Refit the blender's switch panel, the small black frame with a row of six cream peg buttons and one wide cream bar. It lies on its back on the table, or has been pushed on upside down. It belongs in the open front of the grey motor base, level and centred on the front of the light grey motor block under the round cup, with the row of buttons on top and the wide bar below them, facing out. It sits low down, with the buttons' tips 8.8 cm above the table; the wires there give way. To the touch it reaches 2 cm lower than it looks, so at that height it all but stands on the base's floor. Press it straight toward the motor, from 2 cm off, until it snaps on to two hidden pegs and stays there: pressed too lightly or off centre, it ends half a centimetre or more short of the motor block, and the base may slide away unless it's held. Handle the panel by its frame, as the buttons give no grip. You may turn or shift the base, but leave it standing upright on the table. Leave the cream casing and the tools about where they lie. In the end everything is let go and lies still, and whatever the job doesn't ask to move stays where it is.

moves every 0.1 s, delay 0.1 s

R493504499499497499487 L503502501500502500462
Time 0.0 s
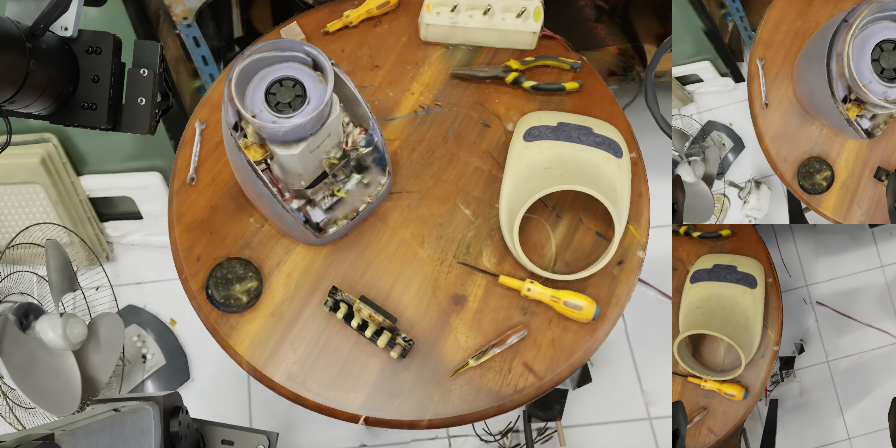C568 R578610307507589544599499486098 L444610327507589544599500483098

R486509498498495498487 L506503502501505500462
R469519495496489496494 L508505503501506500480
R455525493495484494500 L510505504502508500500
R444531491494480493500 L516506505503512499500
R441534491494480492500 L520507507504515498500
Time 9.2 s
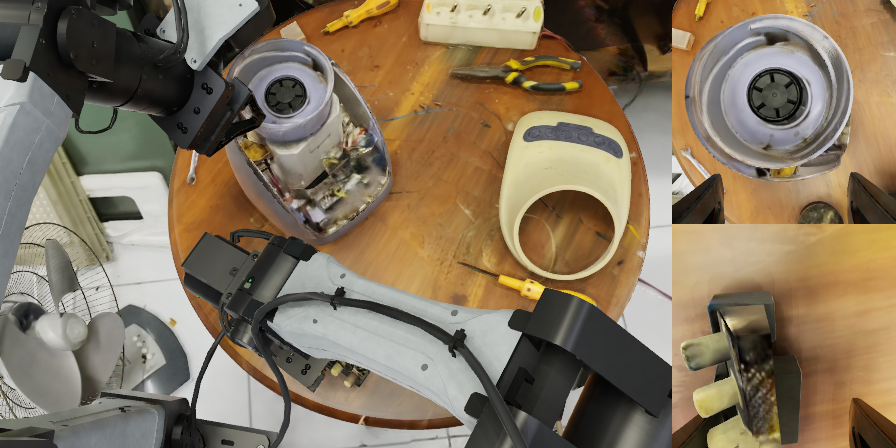C568 R485676289507599510561487578060 L467625334537585538569502428060

R498464508499530535490
R497471514498535542490 L505501500
R494475519498537545490 L509502500
R491477524499538548490 L518504499
R487474528501538550490 L525504501
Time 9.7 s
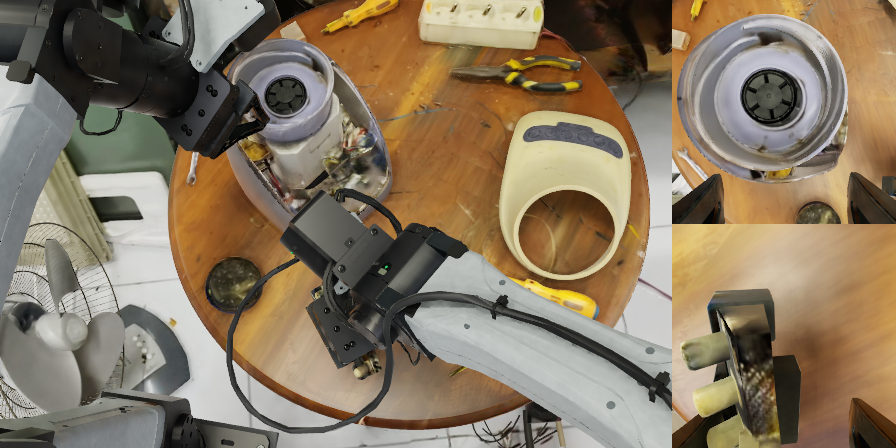C568 R494670292476596513588516545060 L469625333537585537568502427060

R485470532503538552490 L529505503502498499500
R485465535504538553490 L530504505503497498500
R485461538505538553490 L524507509503496498500
R487456540506538553490 L520508512503496498500
R488453543508537553490 L514512515503496499500
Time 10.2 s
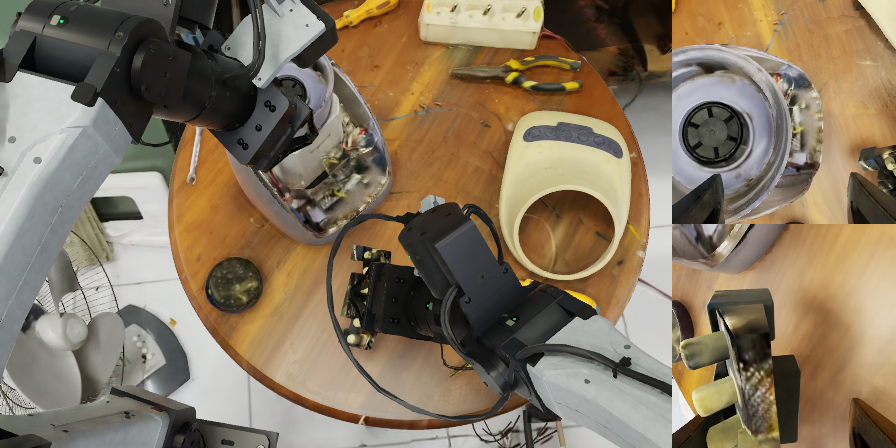C568 R498670299446577534580559496060 L480629331538585535567501426060

R491451545509536552490 L513516517502496499500
R490453551510531545490 L511519518502497499500
R489457556511526539490 L511520519
R487464559512518529490 L510516517
R485469557512511521490 L510512515
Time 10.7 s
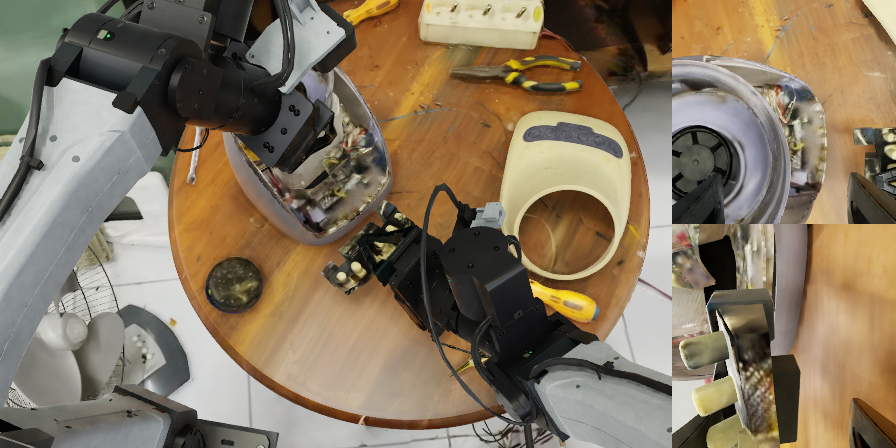C568 R498670311438552559541585467060 L483634334538585537569501427060

R484467550513505515490 L507507512
R483464543515502512490 L505505509
R486465528514500510490 L504505508
R489471517511499507490 L504505507
R491473513510498506490 L503505506
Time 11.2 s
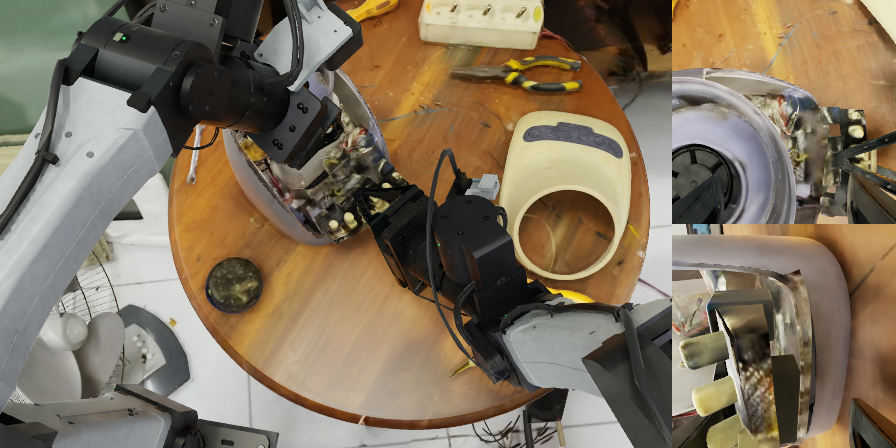C568 R496669324439544566529590467060 L485636336538584539569502428060

R491474512509498506490 L503505506
R491474512509498506490 L503505505
R491474511509498506490 L502503503
R491475511509498505490 L501501502
R491475511509499505490
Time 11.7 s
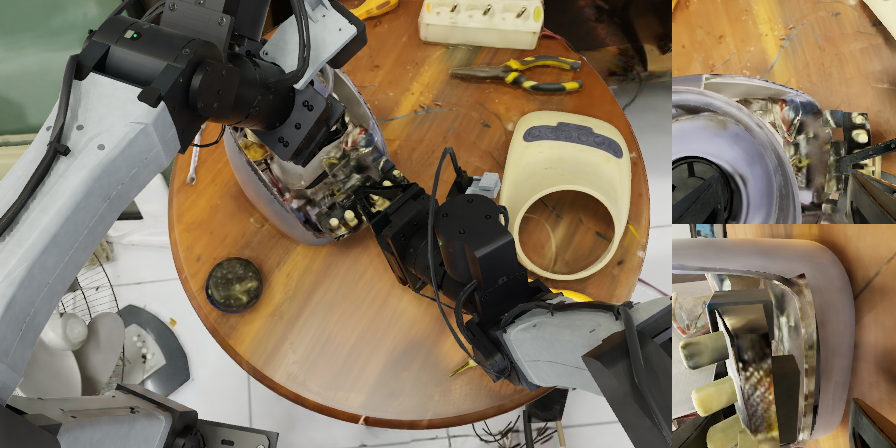C568 R496669324439543566528590467060 L486637337538584539569502428060

R492477509508499505490
R493481506507499504490
R500498498
R504511493497500498490
R505514493495500497490
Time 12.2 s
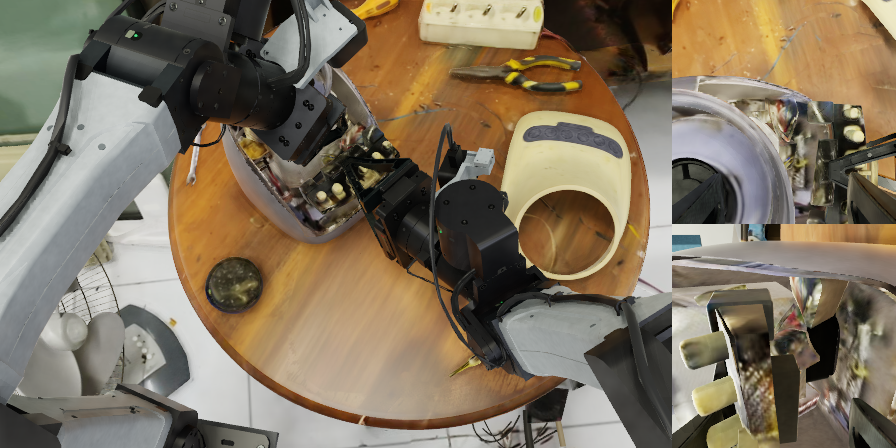C568 R493659329436531570522595478060 L486637338538584539569502428060

R504514493495500497490
R503512494496500497490
R502510496497500498490
R502507498
R502504499
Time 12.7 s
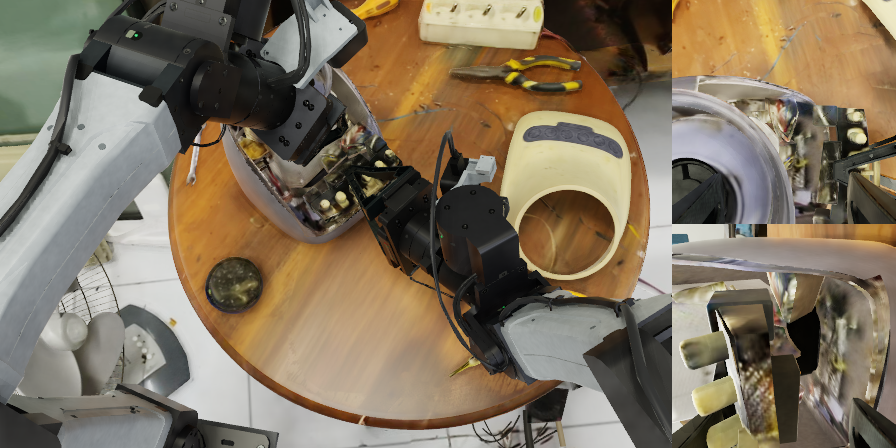C568 R494662327436534569524594476060 L486637338538584539569502428060

R501502500
hold
hold
hold
hold
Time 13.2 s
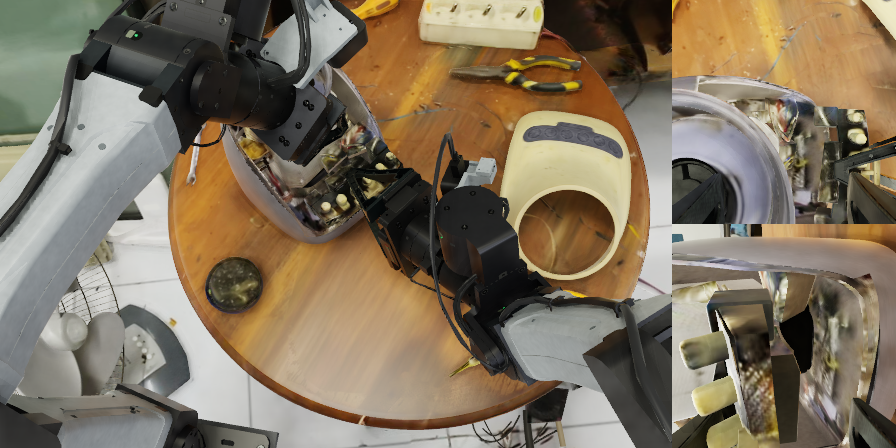C568 R494663327436535569524594475060 L486637338538584539569502428060

R498501501
R497503502501499499490
R496507503
R495511505502498499490
R494508505503498500490
R494504506504498501490
R495500505504499501490
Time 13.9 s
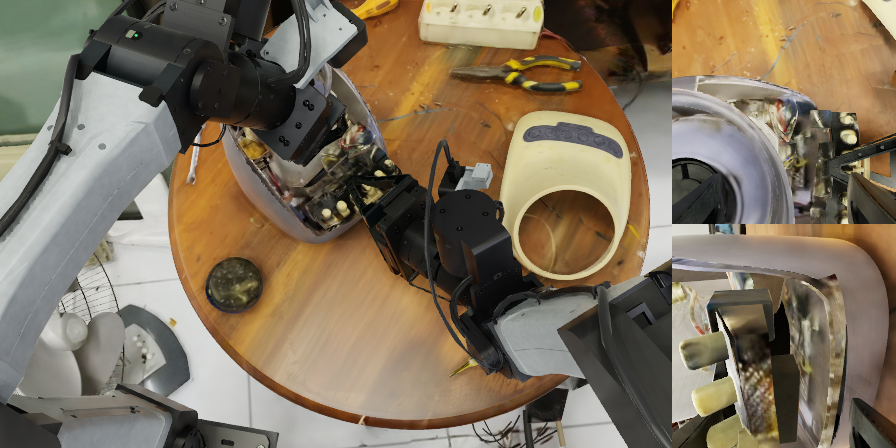C568 R494667327436537568526593474060 L486637338538584539569502428060

R496501504
R497501504501500500514
R498502503501500500513
R498502503500500499512
R497501503
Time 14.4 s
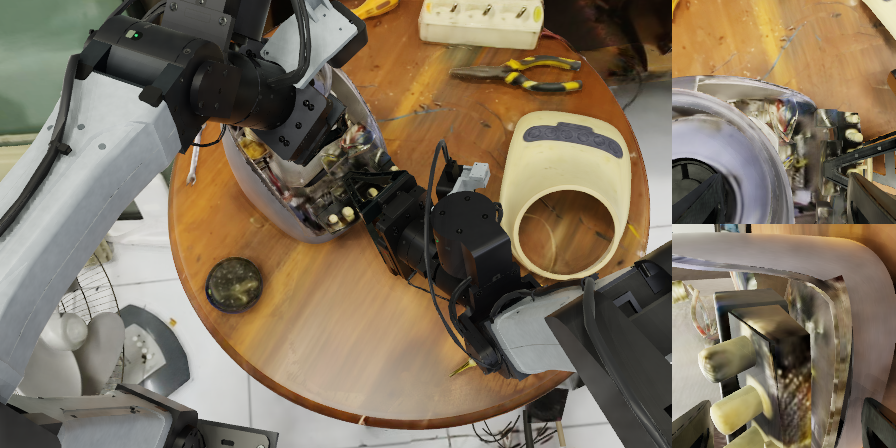C568 R493668327436535568525594475072 L486637338538584539569502428060

R497499503
R497499503
R499499501 L500499500500500500460
R501500498 L500500500500500500460
R504498493 L500499500500500500460
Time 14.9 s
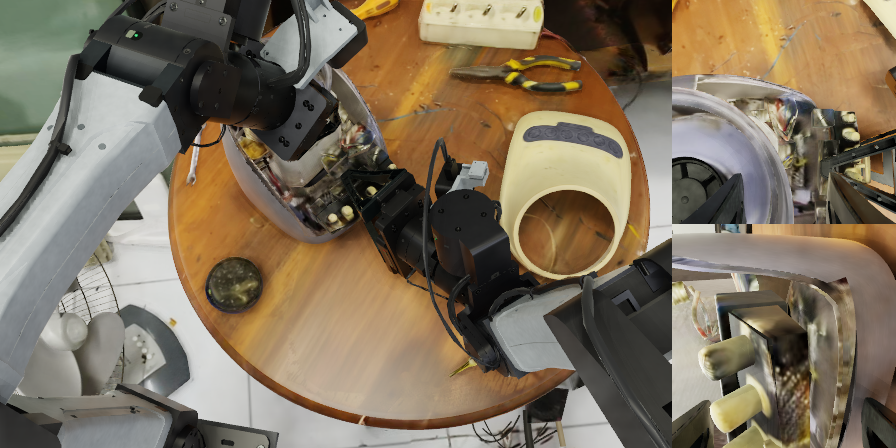C568 R493668328436535568525594476072 L486637337538584539569502428031

R508495490 L501499500500500500479
R508488489500500501500 L503500497499501499493
R506482491 L502500497498500499493
R501481497 L502500497498500499493
R498486501499501501500 L502500497
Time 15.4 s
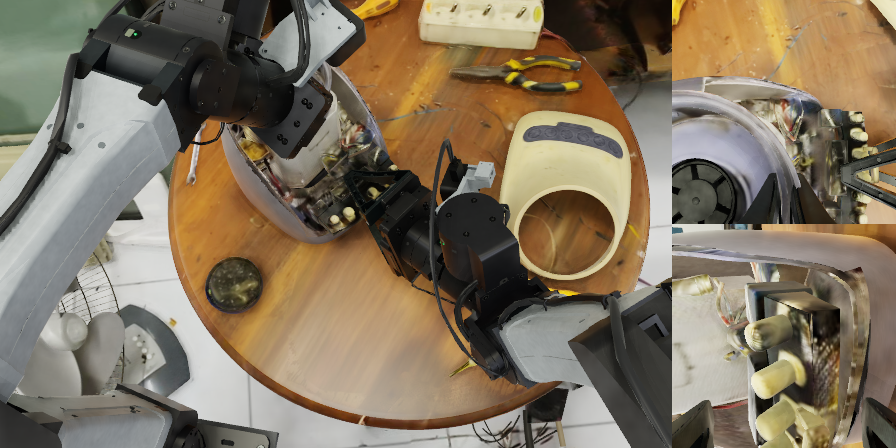C568 R494663326435533569525594478072 L485637338537584540570504428008

R495492505500501502500 L502500497
R492491508502501504500 L502500497
R491490508503501505500 L502500497
R491488509504501506500 L502500497
R491484510504501506500 L502500497
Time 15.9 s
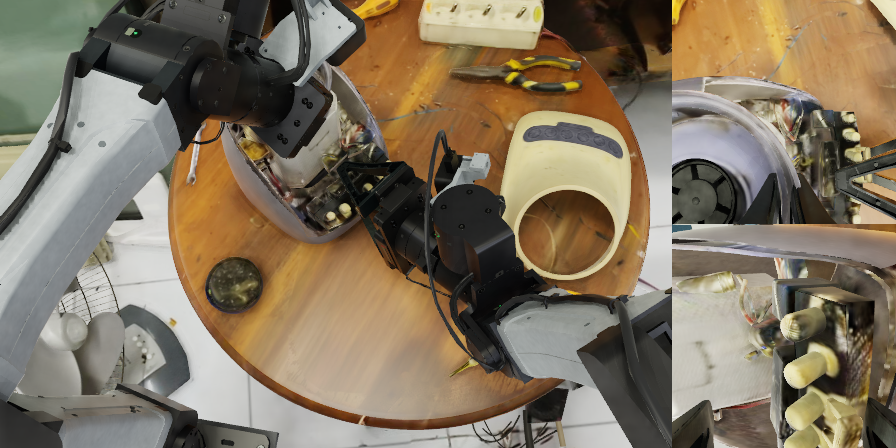C568 R492661328434532568524595479072 L485637338536584540570504428008

R492481511504501506500 L502500497
R491481512503501505500 L502500496
R491483512502501504500 L503500496
R492487511500501503500 L503500495
R491486513500501503500 L504500495
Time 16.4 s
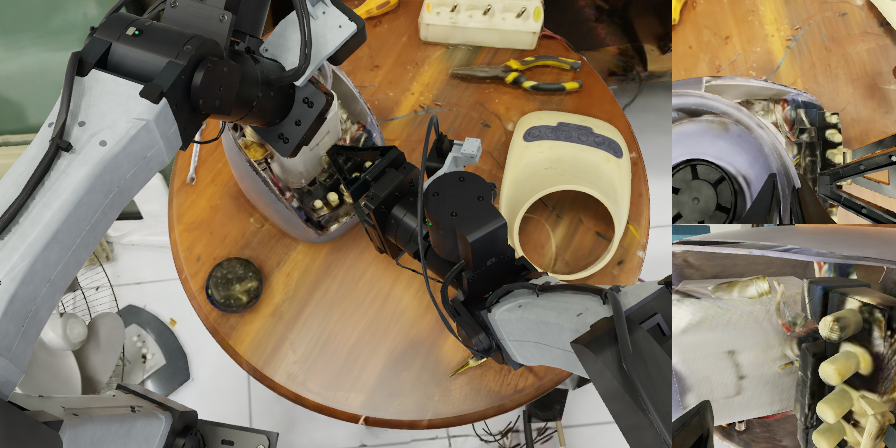C568 R490657331434528569521596482072 L485637338536584540570504429008

R491485513501501503500 L504500494
R492486511501501503500 L504500493
R492486509502501504500 L505500493
R493486509502501504500 L506500492499503498493
R493486508503501504500 L506500492499503498493
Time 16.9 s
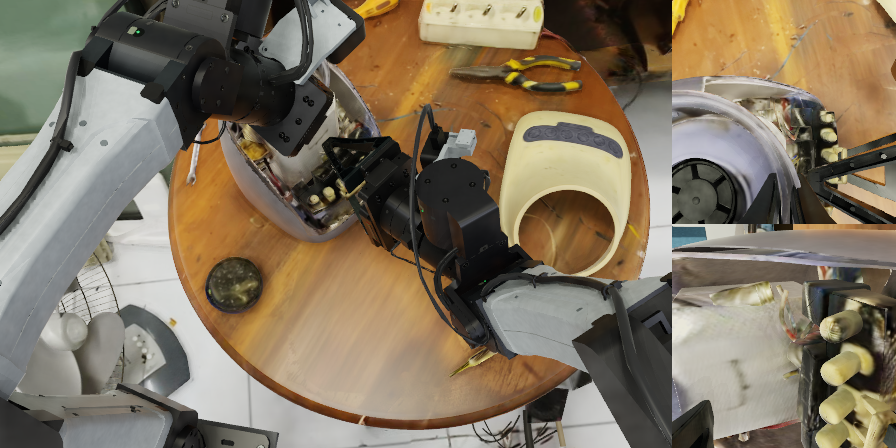C568 R489657333434530569522595480072 L485637339535584541571504430008

R493486508503501504500 L506500492499503498493
R495486505503501504500 L506500492499503498493
R497487503503501504500 L506500492499503498493
R501488497503501504500 L505500493499503498493
R505490492503501504500 L504500494499503498493
R512488484501501502500 L503500495499503498529
R518486478499501501500 L502500496499503498529
R522481475497501498500 L498497498500503499520
R525485473494501496500 L490493504504500502500
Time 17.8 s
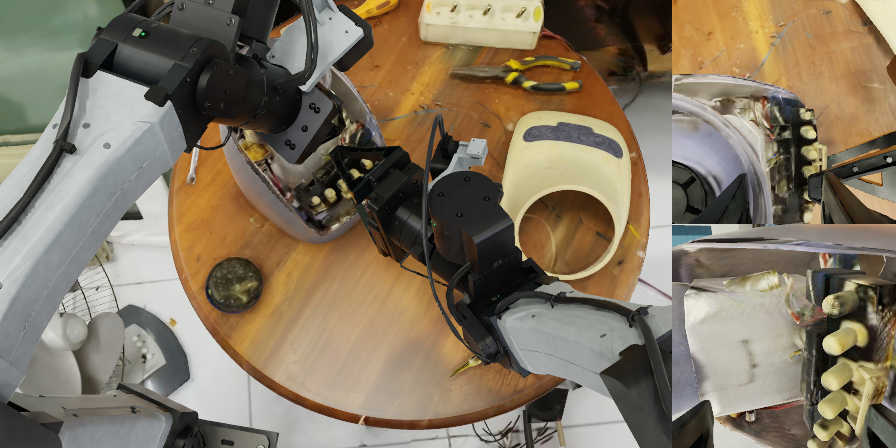C568 R491654328434528569521596481072 L487637336539585536570499428036

R524496476492501494500 L487485501504500502500
R521507479490501493500 L483477498504500502500
R514516485490500494500 L479470495505500502524
R509518489492500495500 L477467495506500503524
R507515492494500497500 L477473500507499504513
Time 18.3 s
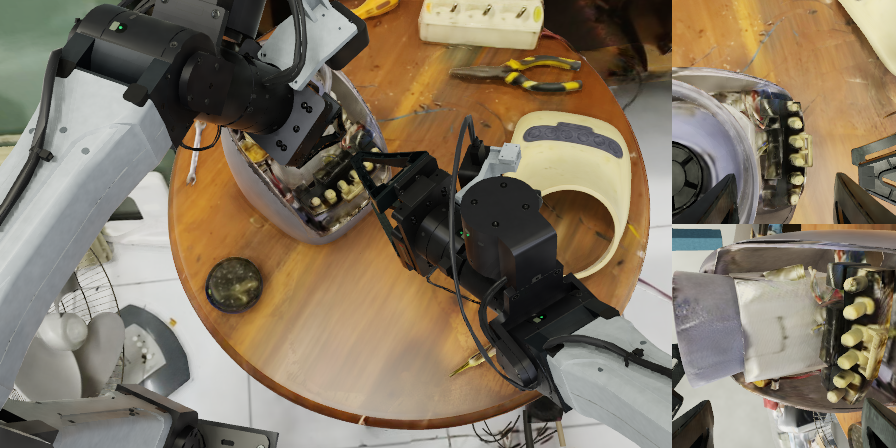C568 R497647322436533569524594477072 L487632331542585533568495427053

R506510494496500498500 L476480507507498505500
R505507495 L478490513507497506500
R505505496 L481494516508497507500
R504503497 L483495518510498506500
R502501498 L484495520510498506500
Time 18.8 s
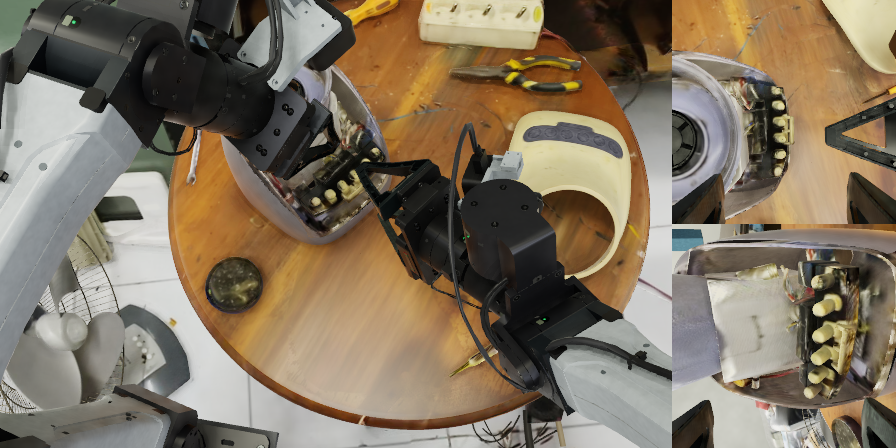C568 R498650321436537568526593473072 L485627327543585530568492427060

L484494521511498506500
L484494521511497506500
L486494520511497506500
L489495517509498505500
L493496512507498504500
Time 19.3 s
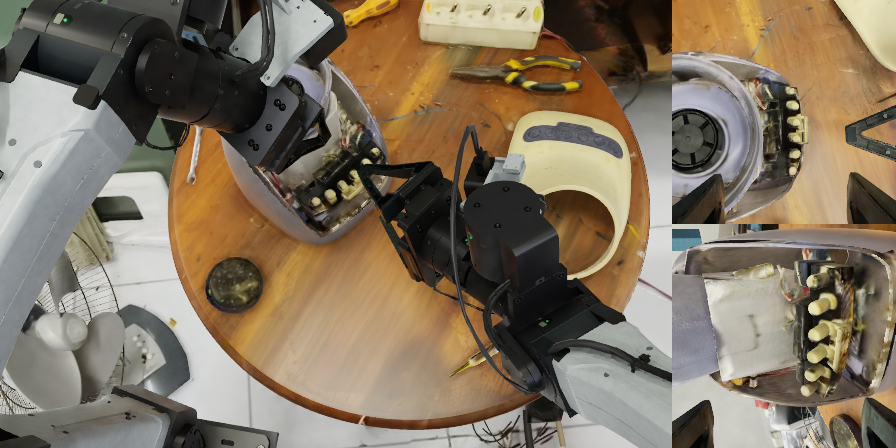C568 R499650320436538567526593473072 L482626330540585534568497427060

L495497507504498502500
L498499503
hold
hold
hold
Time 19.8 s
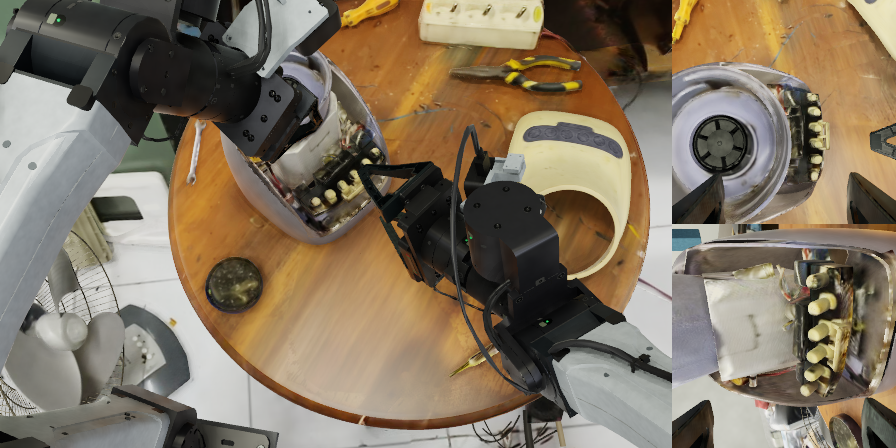C568 R499650320436538567526593473072 L481625332537584539569503428060

L500501498
L500501498
hold
L500501498
L500501499
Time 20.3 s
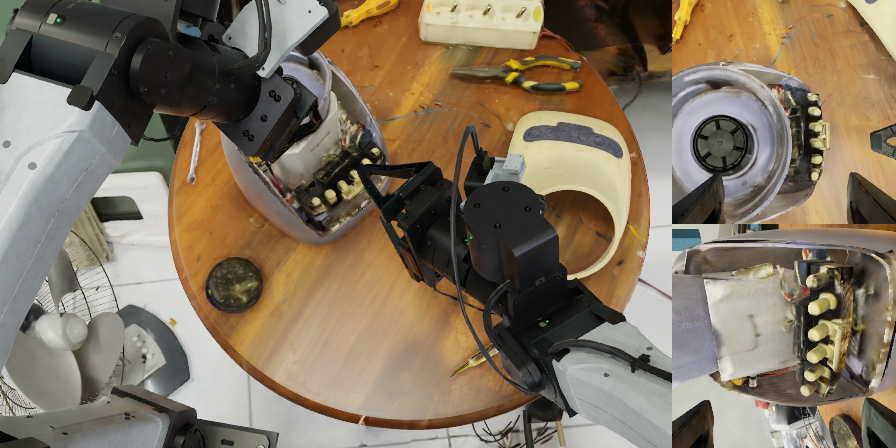C568 R499650320436538567526593473072 L481625332537584539569503428060

L501501499
L501501498
L501501498
L501501498
L501501499
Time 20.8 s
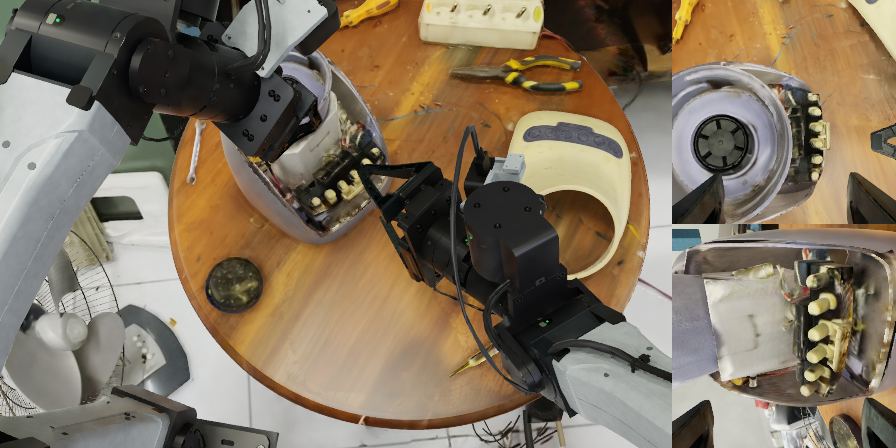C568 R499650320436538567526593473072 L480625332537584539569503428060

L501501498
L501501499
hold
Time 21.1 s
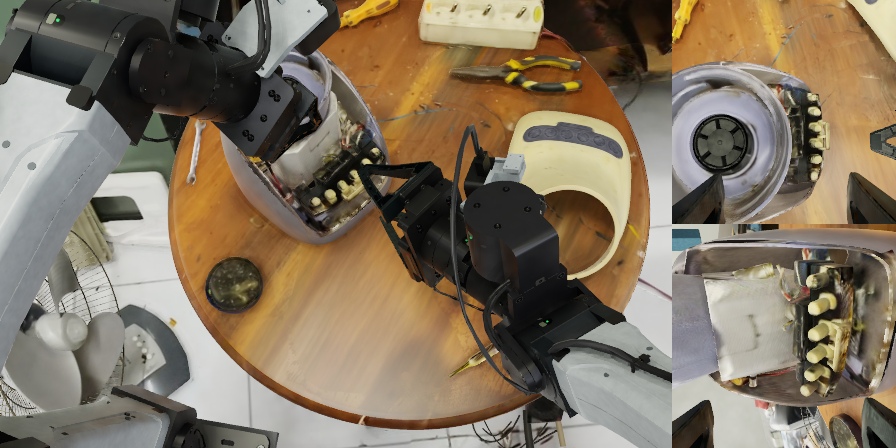C568 R499650320436538567526593473072 L480625332538584539569503428060

done
